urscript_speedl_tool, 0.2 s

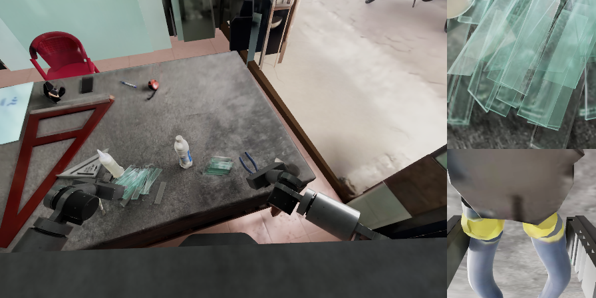R 159 786 394, -20 84 50, -88 7 -48, 40. L -436 761 321, 0 87 49, 98 10 -18, 73. Base. Camera 849, 1 83 55, 100 -2 0

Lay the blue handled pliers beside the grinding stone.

speedl(in_tool([0.026, -0.103, 0.039, 0.23, 0.15, 0.71]), a=5) # right
rq_move(255) # right
speedl(in_tool([-0.069, -0.134, 0.003, 0.38, -0.03, -1.01]), a=5) # left
rq_move(18) # left
set_base([0.000, 0.000, 0.00])
